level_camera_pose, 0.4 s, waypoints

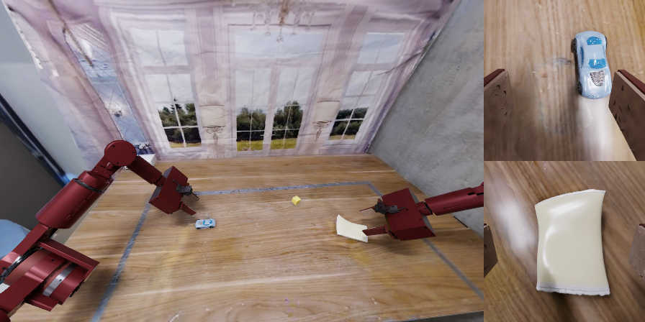R 432 483 318, -52 82 25, 43 0 90, 74. L -164 492 381, 58 81 2, 3 0 -100, 53. Base. Camera 569, 2 60 80, 100 -3 0
R608621330448582525543500590074 L459623345558581502503500400053 B500500500

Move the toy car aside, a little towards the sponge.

L460621345558581504505501400053 B504501500
